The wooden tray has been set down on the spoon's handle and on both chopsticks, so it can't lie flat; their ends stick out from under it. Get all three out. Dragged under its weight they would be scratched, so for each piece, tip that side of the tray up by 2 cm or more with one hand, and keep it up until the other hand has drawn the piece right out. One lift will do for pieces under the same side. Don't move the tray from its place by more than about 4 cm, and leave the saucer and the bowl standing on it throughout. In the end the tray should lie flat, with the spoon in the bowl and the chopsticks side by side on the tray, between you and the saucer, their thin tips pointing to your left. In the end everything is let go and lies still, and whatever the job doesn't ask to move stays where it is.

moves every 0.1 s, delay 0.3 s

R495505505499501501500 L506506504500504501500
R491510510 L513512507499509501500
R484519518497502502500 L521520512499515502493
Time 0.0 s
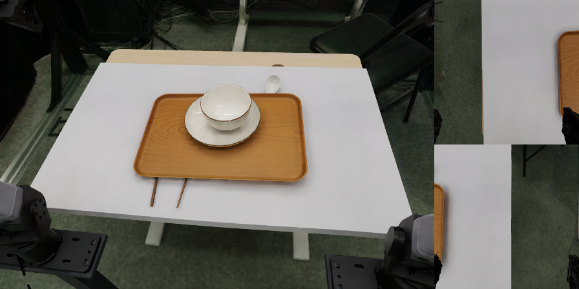C551 R585563354507586550599499489094 L409567372504589545599501489094

R481525525496504502500 L527523517499519502494
R486522525497506501500 L524520517500517502500
R486522526497507501493 L525520519500518502495
R486522527498508501493 L527520519501519501495
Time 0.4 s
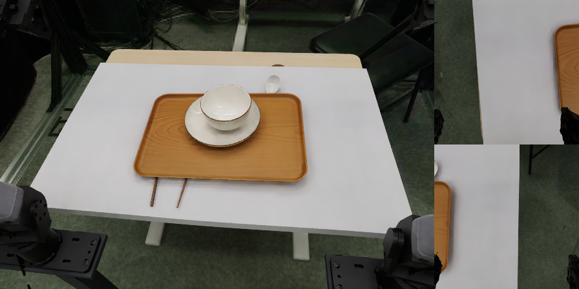C551 R580567356504588548600501491094 L412571373507590542598501481090

R487519524498507501500 L525518516501518501500
R486522526498508501500 L527521517500519501495
R485523527498508501500 L530521517500520500495
R486521524498507501500 L529519515500518499500
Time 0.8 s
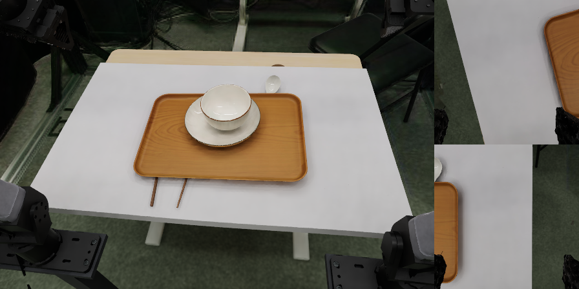C551 R573574363502590543599503489088 L419579377511592538593504464084

R485524525497507501495 L530521515499519499495
R484525526497507501495 L531522516499521499495
R485522524498506501500 L529520514499519499500
R484522525498506501500 L530522514499520499495
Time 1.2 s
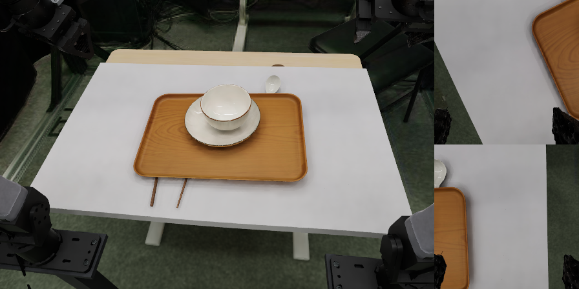C551 R567581370502592539599504485086 L426585382514593534586506449078

R483522527498507501500 L532523514499521499495
R485518525498506501500 L530520512499519499500
R482518528499506501494 L531522513498520499495
R482516529500506502494 L532522513498521499495
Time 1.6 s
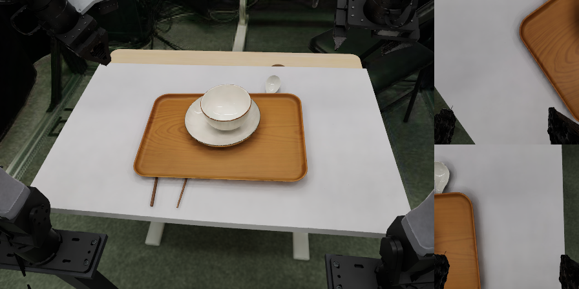C551 R561590377501594534598505481083 L433592387518594530576506435072

R483512526500505501500 L529518512499519499500
R482516527499505501500 L532516515500520498500
R480519528499506501500 L533512518501521498500
R482516525499505501500 L531509517501519497500
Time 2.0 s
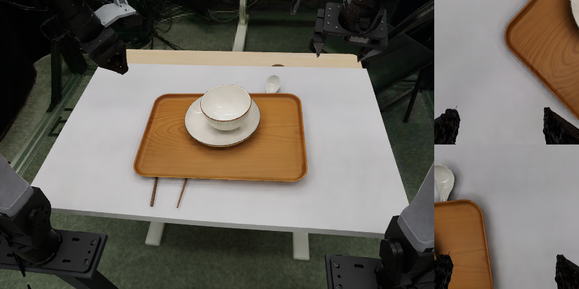C551 R555598383501596529597506478077 L440602390520595522563505422066

R481519526498505502494 L533513516500520498491
R480520527498506502494 L533515515499521498491
R482517524498505502500 L531512514500519498500
R479521523497505502500 L532516512499520498495
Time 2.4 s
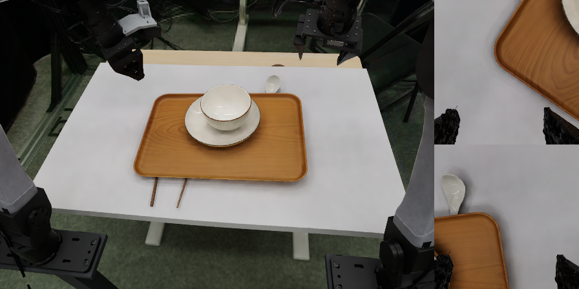C551 R548604391500597526596507474076 L447609395522596517548504412064

R477523524496505502500 L532517511498521498495
R479520520496504502500 L530515510498519498500
R478524516494504502495 L529519506497520498495
R479525511493504503495 L526520501496520499495
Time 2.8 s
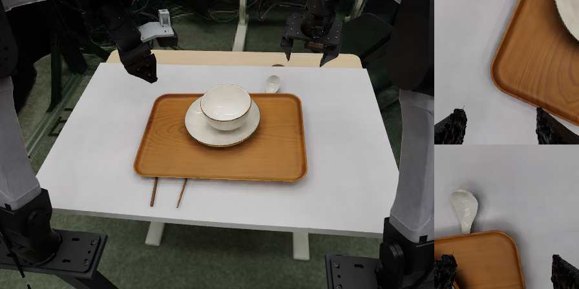C551 R543610399499597525595508470072 L454615400522597512532504405055

R479524511493504503500 L525519501496519499500
R486519502493503502500 L519513498496514498500
R488517498493503501500 L516511495496512498500
R489515496493502501500 L514509494496511498500
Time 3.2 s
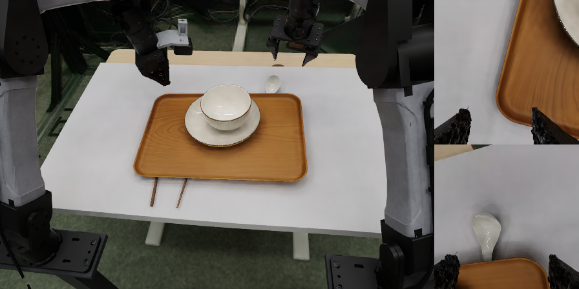C551 R536617408498597524594510467067 L461623404523597508515504401049

R488515499494502501500 L515510494496511498500
R488517497493502501500 L515511493496510498500
R490516495493502501500 L513509493496509498500
R492515495493501500500 L513507494496508498500
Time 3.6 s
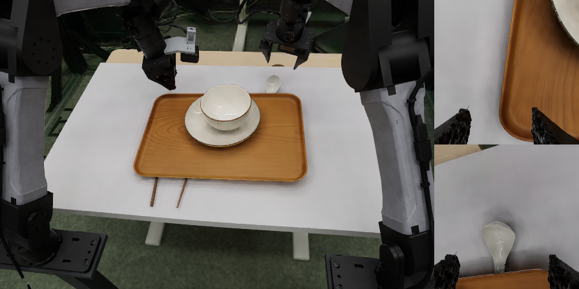C551 R533621410497597523593511465067 L464627405522597505505504400049

R492513495494501500500 L513507495496507497500
R492513495494501500500 L513507495496507497500
R493514494494501500500 L512507494496507498500
R494512493494501500500 L512504495496505497500
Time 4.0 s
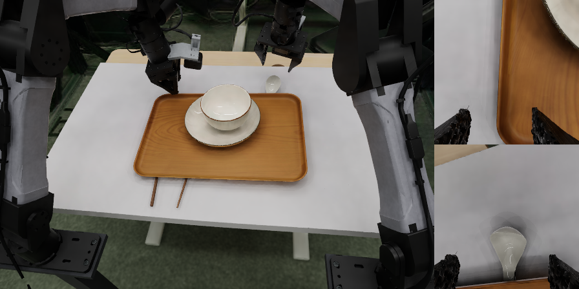C551 R530624412496598521592511464067 L466630404521598502498503400049

R496510492494501500500 L511502495497504497500
R497508492494500500500 L509500495497503497500
R498507492495500500500 L509500495497503497500
R498508491495500500500 L509500495497502497500
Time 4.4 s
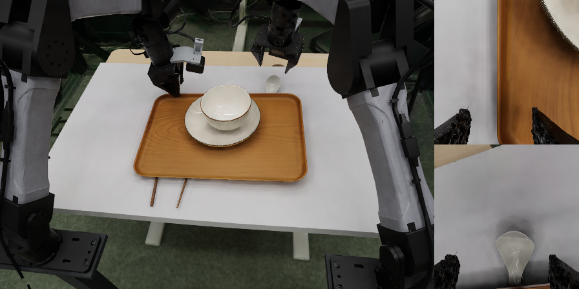C551 R529625413496598520592512463067 L467632404521598501494502400049

R498509491494500499500 L509500494496502497500
R499509491495500499500 L508500495497502498500
R499507493496500500500 L504500495497502499500
R500503496 L500501494497501500500
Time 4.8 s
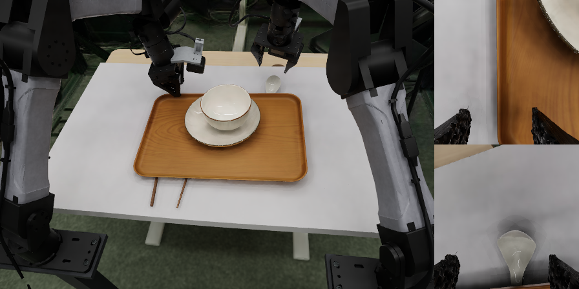C551 R528625413496598519592512463067 L467632404522598501493502400049

R500501497 L498501495497500501500
R501501498 L497501495
L497501497
L498500498
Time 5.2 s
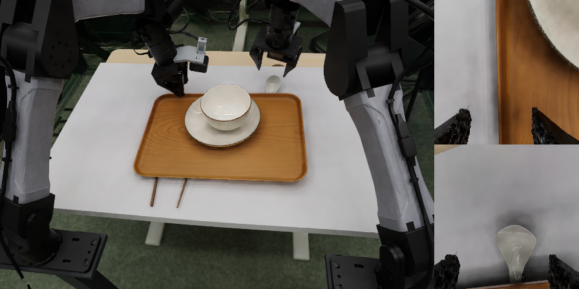C551 R528627411496599516592510462067 L470632404524597499491502400049

hold
hold
hold
hold
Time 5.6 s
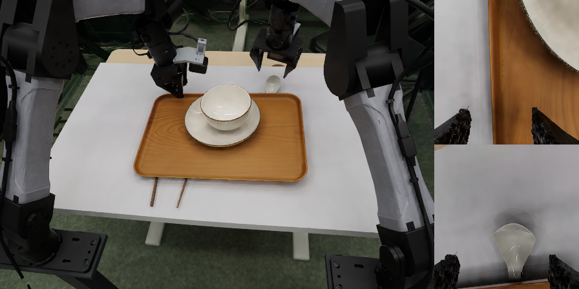C551 R528627410496599515592510462067 L469632403523597497491499400049

hold
R500498501
R500499501
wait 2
R500498502
R500498502
R500498502
R500498502 L500503501
R500498502 L500506502
R500498501 L500507503
R500498501 L500508503
R500498501 L501509504501499499500
R500498501 L501507505
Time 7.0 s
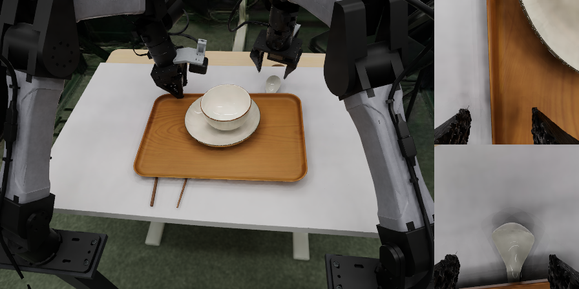C551 R528628410496599515592510462067 L469633403523597497491499400049

R500498501 L501509505
R500498501 L501511505
L500511504
L500513503
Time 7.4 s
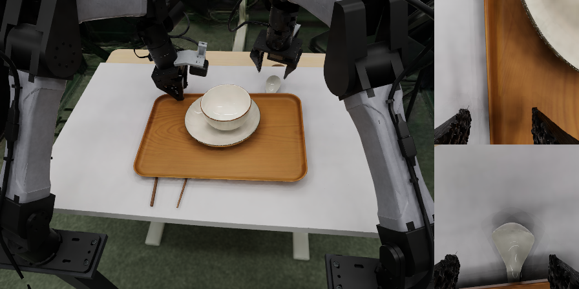C551 R528628410496599515592510462067 L469634403523597496491498400049

L499515502
L499516501
L499517500
L499517500
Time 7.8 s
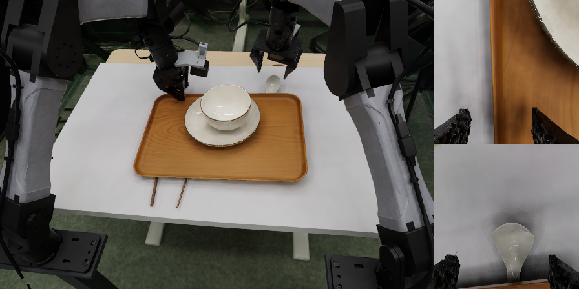C551 R528628410496599515592510462067 L469635403523597497491499400049

L499515501
L499515501
L499517501
L498518500
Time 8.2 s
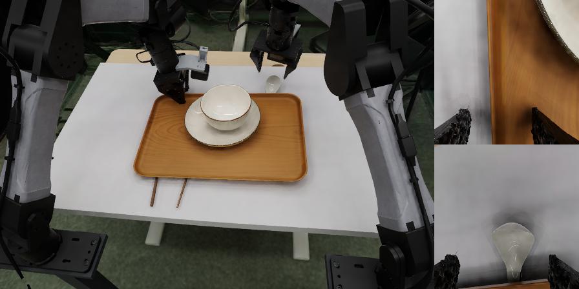C551 R528628410496599515592510462067 L469638403523597497491499400049

L500500500500500500500
hold
hold
hold
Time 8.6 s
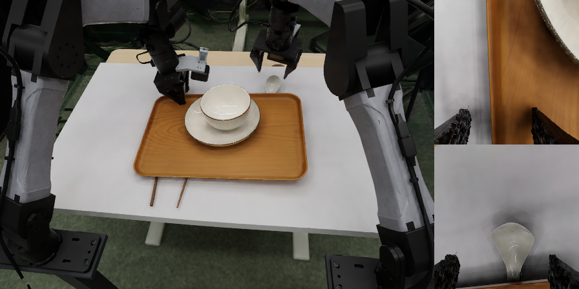C551 R528628410496599515592510462067 L469639403523597497491499400049

L500502501
R500500501 L500502501500500500460
L500502501500500500460
R502507502498499500494 L500498502503499501473
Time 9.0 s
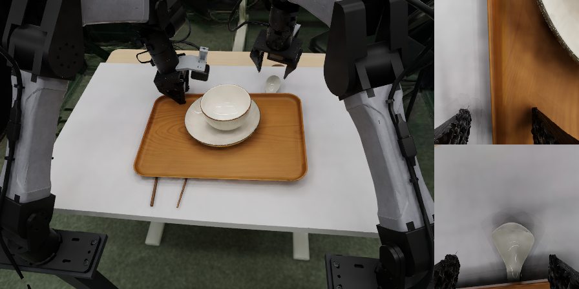C551 R528628410496599515592510462067 L469638403523597497491499400049

R504513503497498501494 L500495503505499502491
R503518503496498501495 L500490502507499504492
R505529498494498500500 L499485502509499506492
R506535495493498499500 L500480501511499505492
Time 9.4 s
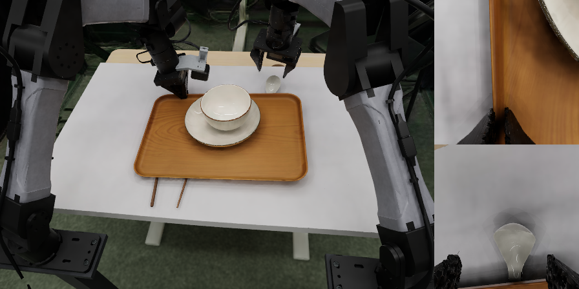C551 R527626411495598517592511462063 L470638404523597497491499400009

R506534494493499498500 L499477500513500505492
R505530495494499498500 L499480500511500504492
R504528497495499499500 L499481501510500502492
R504530497495499499500 L499482501509500501492
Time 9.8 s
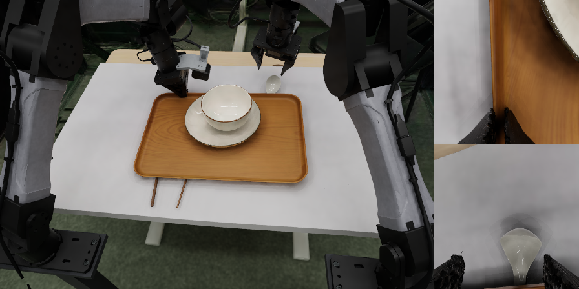C551 R527627412493598516592512463060 L470636403521598501491502400009

R505532497495499498500 L499479500510500500492
R505530496495499498500 L500479501510501500492
R505530497496499498500 L501477502511502500492
R505531497496499498500 L502475504512503500492
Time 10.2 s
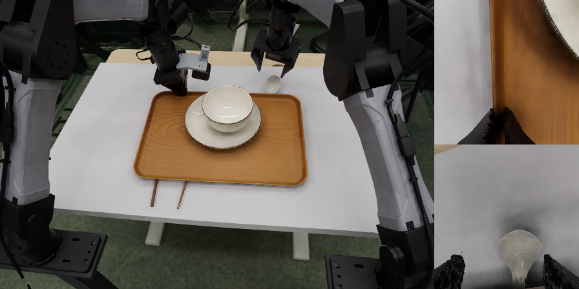C551 R527629412493599516592512463060 L469635402518598504493505400009

R505530497496499498500 L503473504513503499492
R504525498496499499500 L504473505512503499492
R504522498496499499500 L505474506512504499492
R505522497496499499500 L506474507512504499492
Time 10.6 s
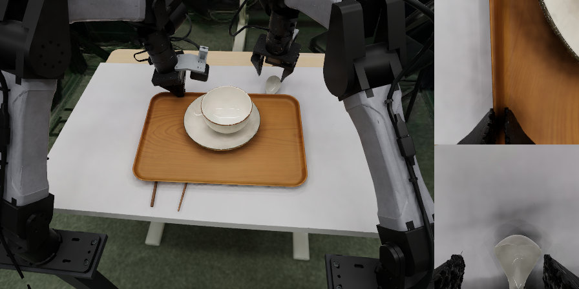C551 R527632411493599515592512463060 L468634401518598505494506400009

R505522497496499499500 L506474507512504499492
R505522497496499499500 L506474507512504499492
R505522496496499498500 L506474508512504499492
R505521496496499498500 L506476508511504499492
R503517497497499499500 L505481508509504499492
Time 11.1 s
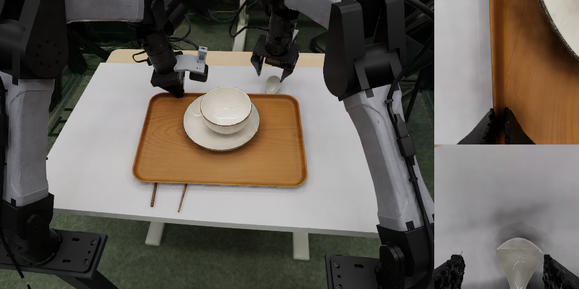C551 R527632412493599515592512463060 L468634401517598506495507400009

R502509498 L502488506506502499492
L499495505
R500497501 L498498504
R499496501 L498499504
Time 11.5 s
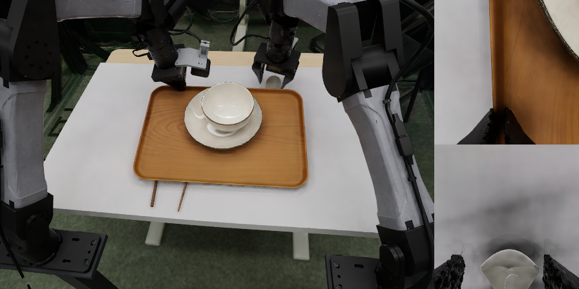C551 R528638411494599511593509464060 L470629401518597513492515401009

R499496501 L498499504
R499496501 L498499504
R499496501 L498499504
R499496501 L499499503
R499496501 L500499502
R499496501 L500499502
R499496501 L500499502
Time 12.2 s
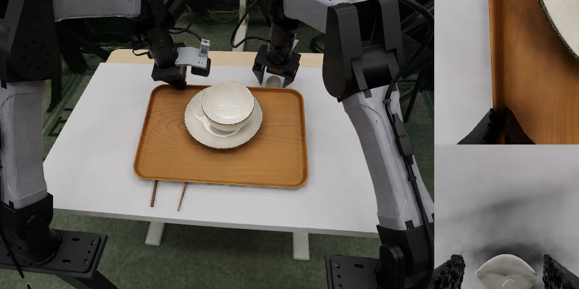C551 R529639411494599511593509464060 L470628401518597514492516402009

R499496501 L501499502
R499496501 L501499502
R499496502 L501499502
R499496501 L500499502
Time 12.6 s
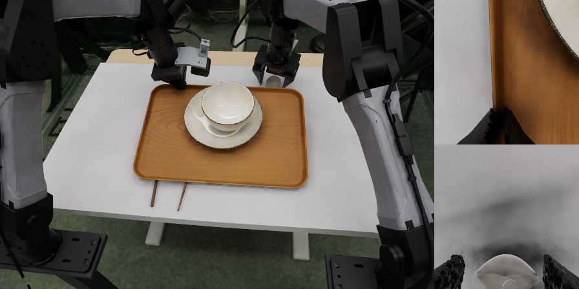C551 R529639411494599511593509464060 L470628401518597515491516402009

R499497501 L500499502
hold
hold
hold
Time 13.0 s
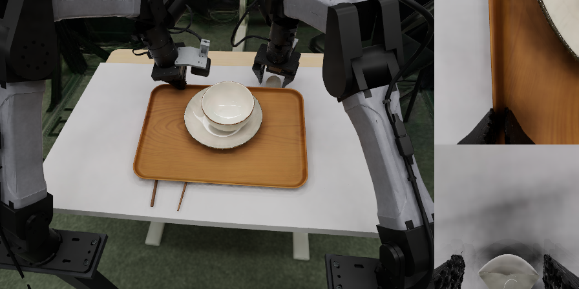C551 R529638411494599512593510464060 L470628402518597515491517402009

hold
hold
hold
R500499499500501500460
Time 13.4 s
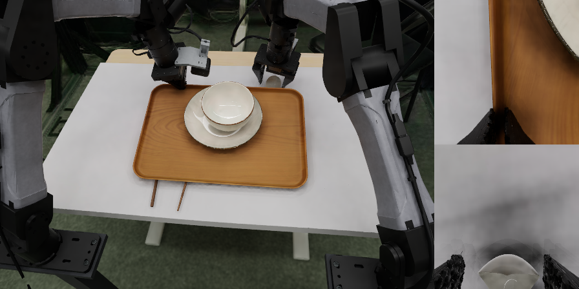C551 R529638411494599512593510464060 L470628402519597515491517402009

R500499499500501500460
R500499499500500500460
R500499499499500499461
R501499499499500499461
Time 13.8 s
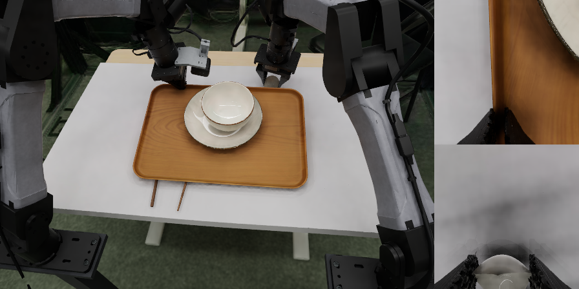C551 R528638411494599512593510464040 L470628402519597515491517402009

R503497502500504500490 L500498501
R507497504500508501490 L500497501501500500492
R509497505500516501490 L500496500
R511496506501522502490 L500495500502500500492
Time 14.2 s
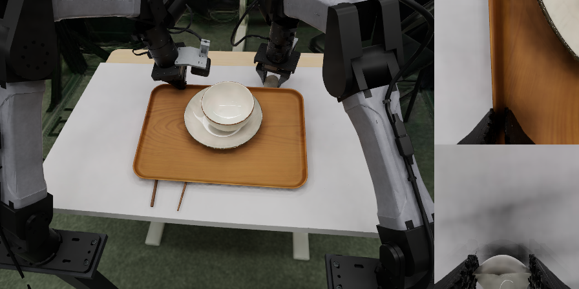C551 R528638411494599513593510464039 L470628402519597515491517402009

R513497505501526502490 L500495500
R513498504501529501490 L500495500
R512498503502530501490 L500497500
R512496503503531500490
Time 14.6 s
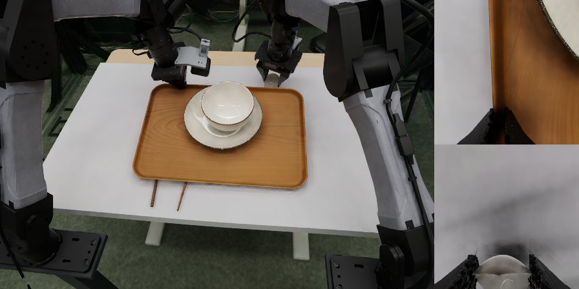C551 R529637412494599513587512453039 L470628402519597515490517402009

R513494504504531500490
R514493506505531499490
R514493506505531499490
R514493507505531499490
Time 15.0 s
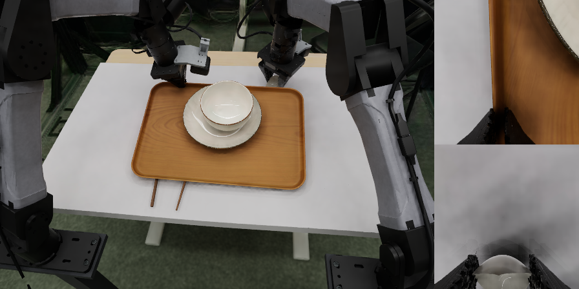C551 R531638411495599513572512431039 L470627402519597516489518402009

R514492506505532499490
R514491505505532499490
R516478502505529501490
R517466500505524503490
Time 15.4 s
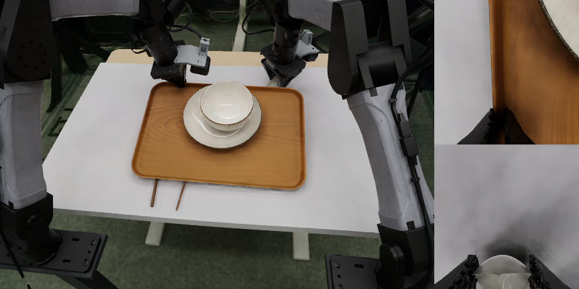C551 R533638412499599515550513415039 L470627402519597516489518402009

R516466501504518503490
R515466499503513503490
R512472495500509502490
R509475494500507503490
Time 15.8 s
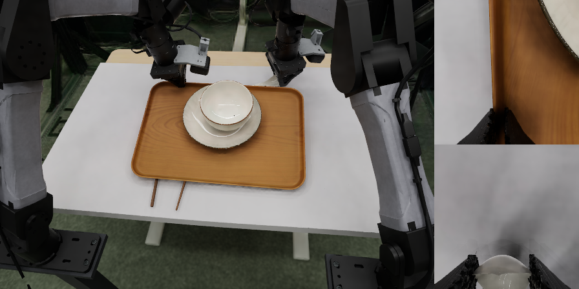C551 R535634413500598518528518406039 L470626402519597516489519402009

R506473495500505503490
R505473495501504503490
R505476496501504503490
R505478496501503502490
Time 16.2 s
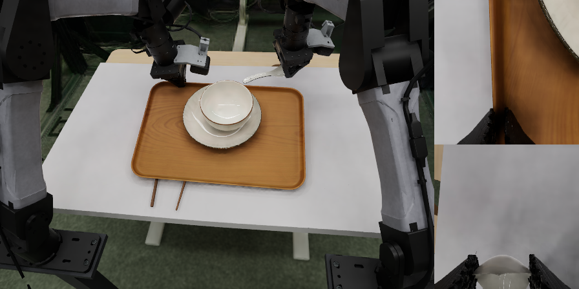C551 R537628412500598519519519404039 L470626402519597516489519402009

R505480497501503502490
R505481497501503502490
R505480497501503502490
R505481498501503502490
